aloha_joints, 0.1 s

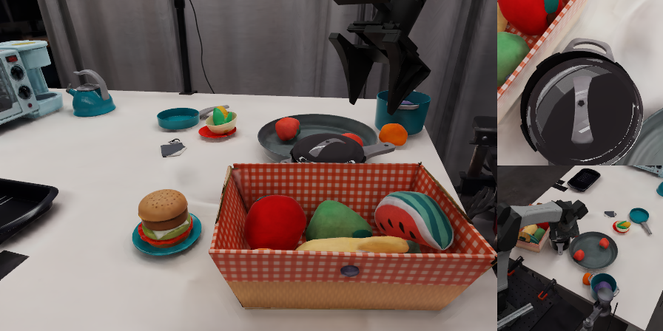R joints -10 110 86 -51 -31 -58, 402 -14 147, 31 47 -82, 80 -60 -4, 74. Camera 379 531 318, 37 -80 -48, -92 -39 -5
[-0.175, 1.918, 1.508, -0.898, -0.547, -1.017, 1.00]

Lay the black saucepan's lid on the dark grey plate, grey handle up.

[-0.164, 1.883, 1.488, -0.875, -0.547, -1.016, 1.00]
